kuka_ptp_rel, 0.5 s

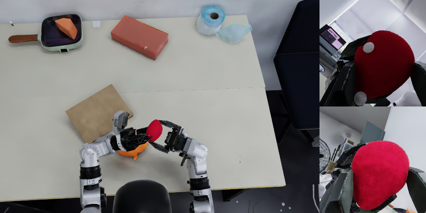R joints -34 -8 -5 1 33 -17 63, 287 -29 247, 18 77 62, 84 -44 31, 56. L joints -52 14 10 9 -78 71 -38, 284 -22 247, 3 -90 44, -60 34 72, 58. Camera 9 -31 983, 44 -2 -90, -6 -100 -1

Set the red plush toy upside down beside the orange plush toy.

R: PTP_REL {A1 0.02, A2 0.01, A3 0.00, A4 0.00, A5 0.00, A6 0.03, A7 0.05}
R: GRIP(81.8)
L: PTP_REL {A1 -0.04, A2 0.00, A3 0.00, A4 0.00, A5 -0.05, A6 -0.05, A7 0.00}
L: GRIP(16.2)
